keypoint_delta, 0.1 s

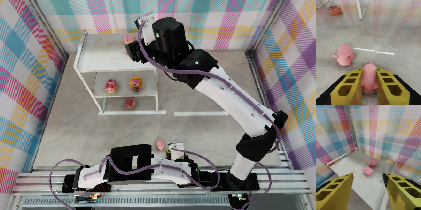R -66 416 480, -58 29 77, 80 1 60, 62. L 59 842 242, -15 60 79, 98 0 19, 20. Camera 854, -1 87 50, 100 1 0

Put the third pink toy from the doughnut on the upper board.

R574504461470513428440510471 L496471498485500498498497500
